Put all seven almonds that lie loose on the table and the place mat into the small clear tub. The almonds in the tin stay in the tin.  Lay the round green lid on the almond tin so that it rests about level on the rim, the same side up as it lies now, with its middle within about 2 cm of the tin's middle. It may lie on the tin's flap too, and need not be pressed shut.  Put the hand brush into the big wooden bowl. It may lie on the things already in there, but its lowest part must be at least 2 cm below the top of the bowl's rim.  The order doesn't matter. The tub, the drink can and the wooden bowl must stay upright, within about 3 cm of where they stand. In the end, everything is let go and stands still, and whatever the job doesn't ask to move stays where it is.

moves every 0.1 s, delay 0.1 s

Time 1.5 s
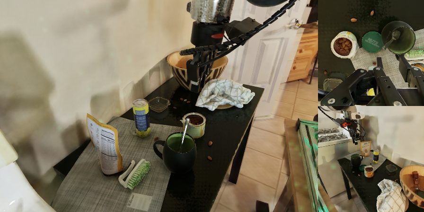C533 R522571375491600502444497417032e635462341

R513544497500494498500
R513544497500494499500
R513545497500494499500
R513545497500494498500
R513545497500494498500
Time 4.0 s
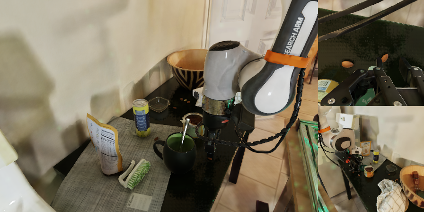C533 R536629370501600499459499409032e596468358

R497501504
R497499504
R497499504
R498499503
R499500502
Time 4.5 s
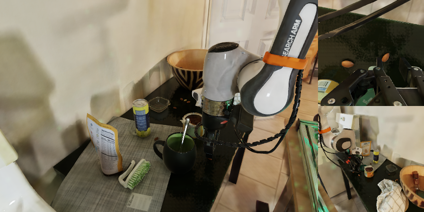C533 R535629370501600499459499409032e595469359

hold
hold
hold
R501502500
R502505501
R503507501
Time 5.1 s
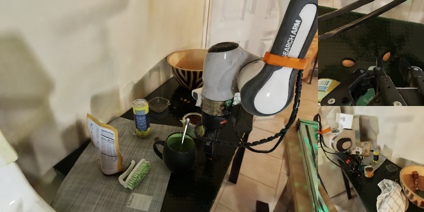C533 R535629371500600499458500409032e595469359

R503509501
R503509500
R502509499
R501508499
R500507498
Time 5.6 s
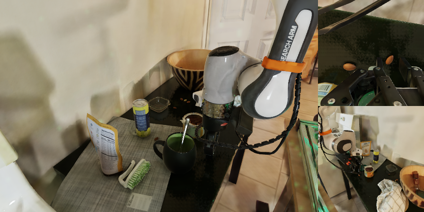C533 R536632371500600499458500409032e592470360

R499506498
R499505498
R499504499
R499504499
R499504499
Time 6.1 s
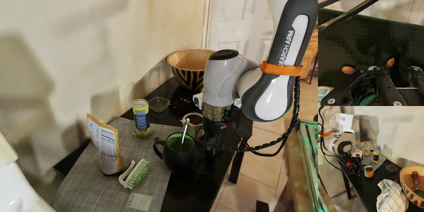C533 R536635371500600499458500409032e590472361

R499504499
R499503499
R499503499
R500503499
R500503498
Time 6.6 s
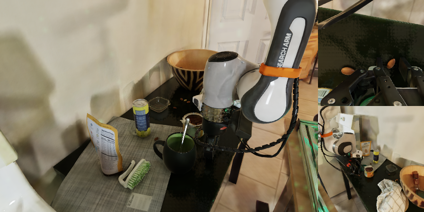C533 R536636371500600499458500409032e588472362

R500503498
R499502498
R499501499
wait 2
R500502499
R500502499
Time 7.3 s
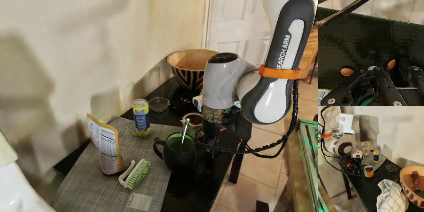C533 R536636371500600499458500409032e588473362

R500503499
R500503499
R500504499
R500504499
R500504499
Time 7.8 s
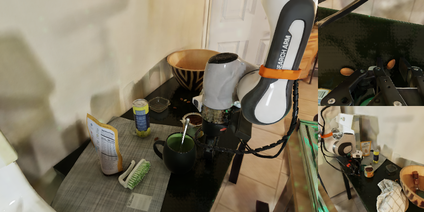C533 R536636371500600500458500409032e588473361

R500504499
R500504499
R501504499
R501504499
R501504499
R501504499
R501504499
R501504499
R501504499
R501504499
R501504499
R501501499500500500468
R500499499500500500468
R501498498500500500470
R502497498500500500480
R502488502500500500489
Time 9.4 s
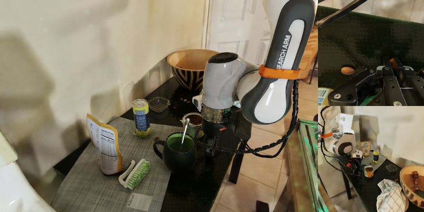C533 R536636372500600500458500409011e588473361

R503479506500500500489
R503461517500500500489
R503445528
R501439539
R499439545
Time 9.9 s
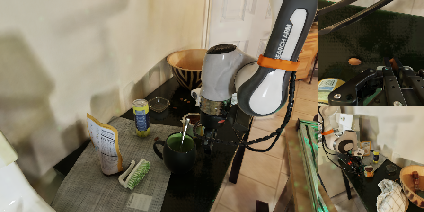C533 R534630376500600500457500410011e593470361

R497450544
R495462541
R493474539498498499490
R490482539498498498490
R487487539497497498490
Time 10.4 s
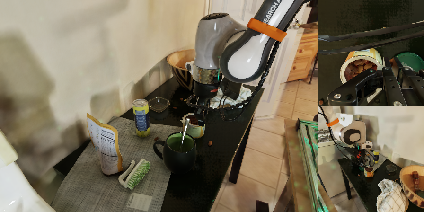C533 R531616392499600502456501410011e604466359

R484491540497497498490
R481495540497497499490
R479497540497498499490
R477499539497498499490
R475499538497498498490
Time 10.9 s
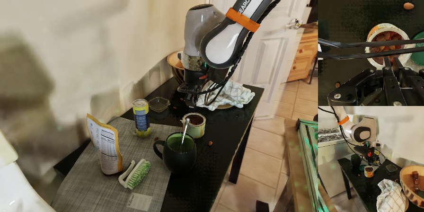C533 R525612408499600503456502410011e601468364

R473499537496499498490
R471499536496500499490
R469500535496507499490
R468501534496514499490
R466502532496520499490
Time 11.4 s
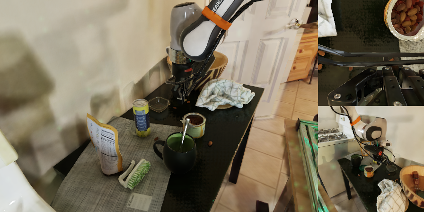C533 R515612425500600503452502412011e592473372

R464503530496524500490
R463506529496525500490
R462508528496526500490
R463513526496523500490
R464517525496521500490
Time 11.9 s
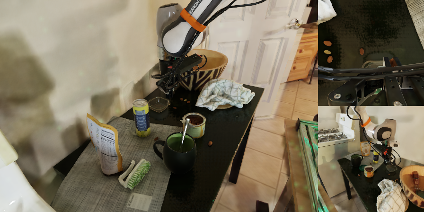C533 R504614439500600503428502430011e583482379

R469522521496514499490
R475524517496508499490
R479522512496504500490
R485514506496503500490
R489510502496502500490
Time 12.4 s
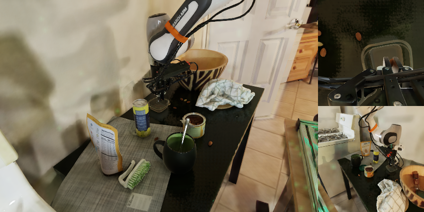C533 R495623448500600503419502441011e574493385

R492507500496501500490
R494506498496501500490
R495506497496501500490
R495506497496501501490
R496505497496501501490
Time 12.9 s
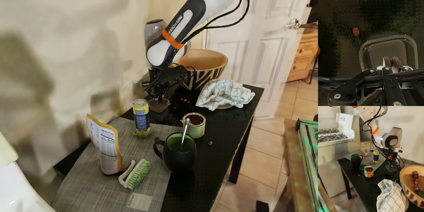C533 R494628450501600503419503441011e571497387

R495505497496501501490
R495505498496501501490
R495502497497501501490
R496499497497501502490
R496497496497501502490
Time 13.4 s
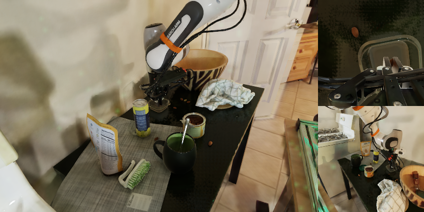C533 R493631450502600503419503441011e570500388

R496495496497501502490
R496495496497501502490
R496495495497501502490
R497496496497500501490
R499497496
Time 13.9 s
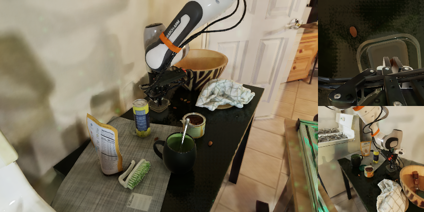C533 R493631451501600502418502442011e570500388

R500497496
R501498496
R501498497
R502498498
R502499499
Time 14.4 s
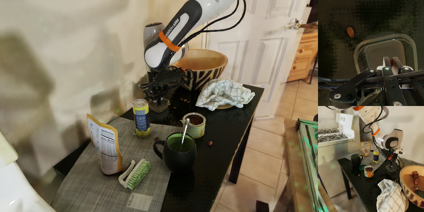C533 R492631450500600500419500442011e570500388

hold
hold
hold
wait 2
R501499500500501500514
R501499500500501500513
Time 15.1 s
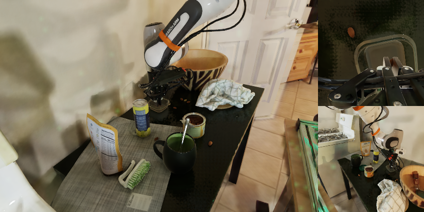C533 R492631450501600500419500442011e570500388

R505490497500501500513
R508480494500500500505
R518470484500500500512
R527463474500500500512
R534466466500502500510
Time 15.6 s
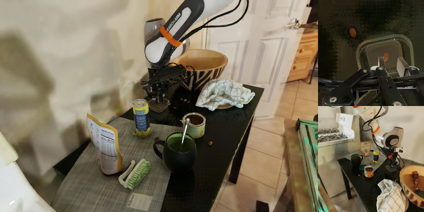C533 R493626448500600500419500442031e572496386

R538471462500505500500
R539478459501507500500
R537484459502509500500
R536488460502509501500
R535490462503510501500
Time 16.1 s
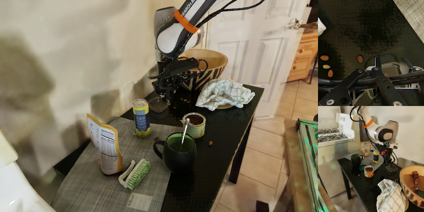C533 R504617437501600497417500444036e581484380

R535491463503510501500
R535491464503510502500
R534491465504510502500
R534490465504510502500
R534490465504510502500
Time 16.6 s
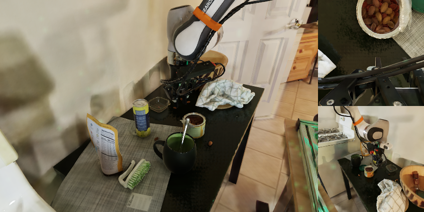C533 R516614421502600497412500452036e590474371

R533490466504510502500
R533490467504510502500
R533491467504510502500
R532493468504510502500
R531496467504509502500
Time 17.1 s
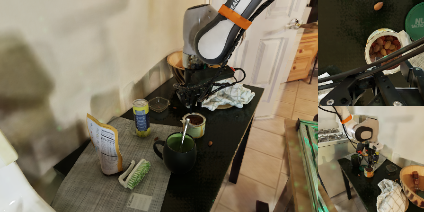C533 R527613408502600496408500460036e599468364

R529502468504509502500
R527507468504509502500
R521517471504509502500
R516525474504509503500
R508532482504509503500
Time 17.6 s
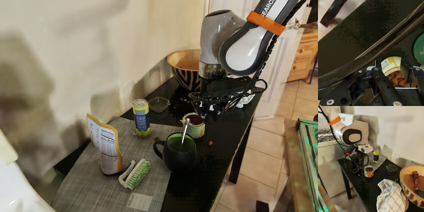C533 R538615395503600497405501469036e607465359

R502535489503508502500
R497532495503507502500
R493530499502506501500
R491527501502506501500
R489523502502505502500
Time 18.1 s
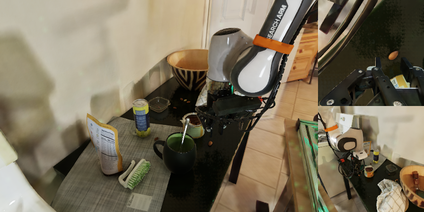C533 R543625389502600498403501476036e601467360

R487520502502505502500
R486517502502504502500
R486515503502504502500
R486513503502504502500
R486511503502504502500
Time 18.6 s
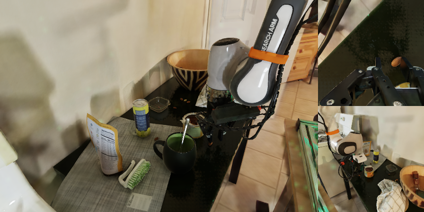C533 R543632388502600499402502479036e594470363

R487510503501503502500
R488508503501503502500
R488507504501503502500
R489507505502503502500
R489506505502503502500
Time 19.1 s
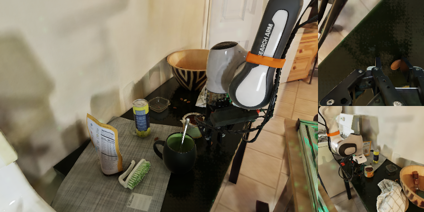C533 R543634388502600498402502480036e592471364

R489506505502503502500
R489505505502503502500
R489504505502503502500
R489504504502503502500
R490504504502503502500
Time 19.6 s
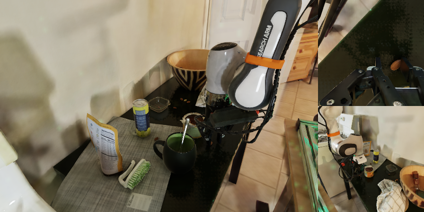C533 R543635388502600498402502480036e591472364

R492504504
R495503503
R497502503
R499500502
hold
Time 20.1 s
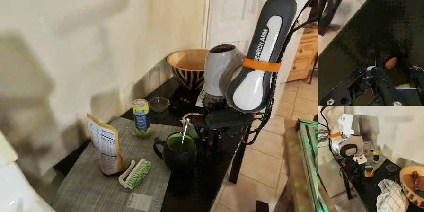C533 R540636389500600500401500483036e589473365

hold
R501498499
R501498499
R501498499
R501498499
R501498499
R501498499
R501498499
R501499499499500500464
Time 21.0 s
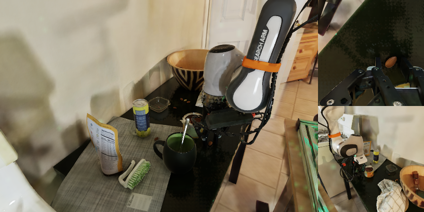C533 R540636389501600500402501483036e588473365

R501499499499500500464
R501500499499500500467
R501500499500500500477
R502491500500500500485
R502482500500500500485
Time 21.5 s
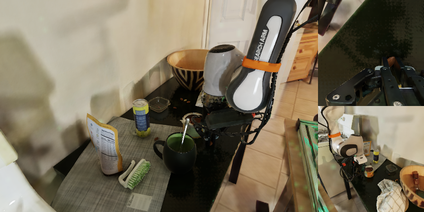C533 R540636389500600500402500482016e589473364

R503463502499500500485
R504447503
R497438513
R491435523
R486449530
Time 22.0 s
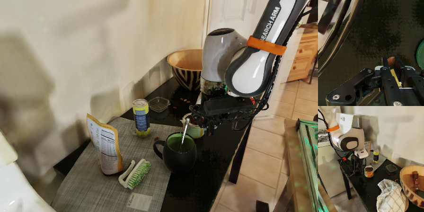C533 R537623391500600500401500483016e599468361

R482464534
R479481536
R476493538499497498490
R473502539499497497490
R470507539499497497490
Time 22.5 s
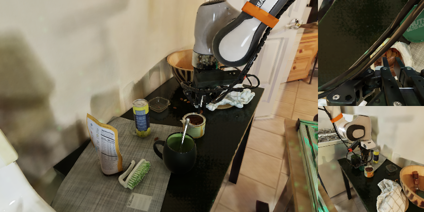C533 R530609402498600501401498485016e607465359

R469511539499497497490
R468513540498497497490
R467514540498497497490
R467513540498497498490
R466513539497497498490
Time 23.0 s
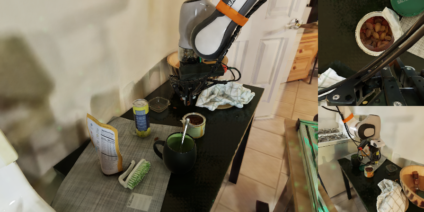C533 R522608415498600502401499485016e599468364

R466513537497498498490
R465513537496498498490
R465514536496498498490
R464515536496497499490
R464517536497497499490
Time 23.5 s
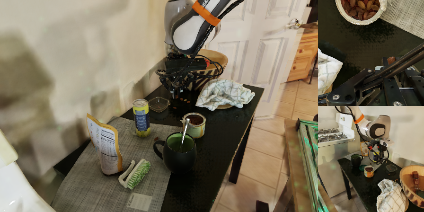C533 R512609429499600503401500485015e590474371

R465520536497498499490
R465522535496498499490
R466527533496498499490
R466532533496497499490
R474529522496497499490
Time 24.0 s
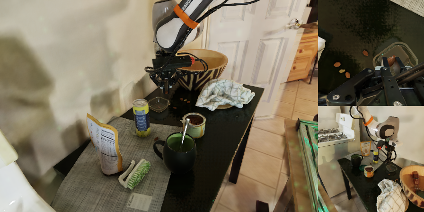C533 R501611443500600503401500485015e581483378

R478533516496497499490
R482535511496497500490
R483534509496497500490
R487528506496497500490
R489527503496497500490
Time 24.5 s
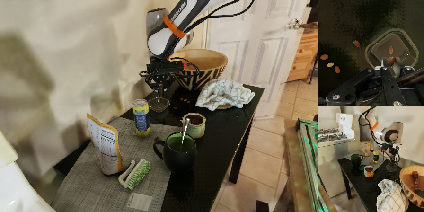C533 R496619450501600503401501485015e574491383

R491526500496498501490
R493525498496498501490
R493524498496497501490
R493524498496497501490
R492523498497497502490
